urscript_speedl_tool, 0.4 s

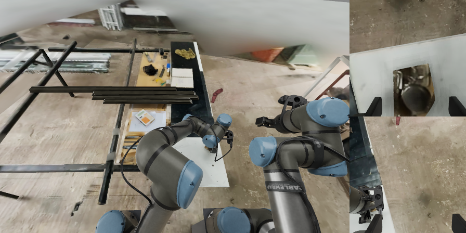R 433 549 384, 15 87 46, 95 -1 -30, 88. L 273 935 488, 0 100 0, -14 0 -99, 84. Camera 1027, 2 78 62, 100 -2 0

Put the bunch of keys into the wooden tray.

speedl(in_tool([0.000, 0.000, 0.000, 0.00, 0.00, 0.00]), a=5) # right
rq_move(0) # right
speedl(in_tool([-0.001, -0.001, 0.030, 0.00, 0.00, 0.01]), a=5) # left
rq_move(59) # left
